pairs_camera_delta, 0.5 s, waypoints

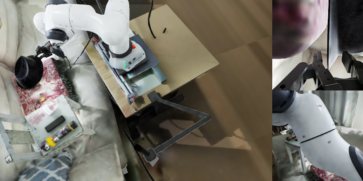R -758 -257 1446, -80 58 14, -31 -20 -93, 40. Camera 1358, 0 -39 -92

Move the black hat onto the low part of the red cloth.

position x=+2 y=+2 z=+6 rotation rx=-0.4 ry=+0.2 rz=+0.0 grip=-40
